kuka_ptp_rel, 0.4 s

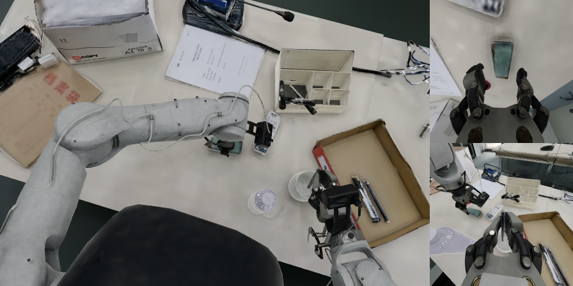R joints -12 11 -22 -137 -24 14 -15, 367 -237 233, 85 46 -26, 48 -88 0, 7. L joints 10 -82 5 -70 19 -18 -75, 420 10 64, 0 0 -100, -99 -15 0, 65. Camera 191 -23 1012, 22 7 -97, 29 -96 0

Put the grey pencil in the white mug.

R: PTP_REL {A1 -4.41, A2 -9.96, A3 -6.74, A4 9.47, A5 -0.97, A6 4.26, A7 -11.15}
R: GRIP(0.0)
L: PTP_REL {A1 2.11, A2 -1.46, A3 2.54, A4 3.41, A5 3.95, A6 -4.88, A7 4.84}
L: GRIP(65.9)
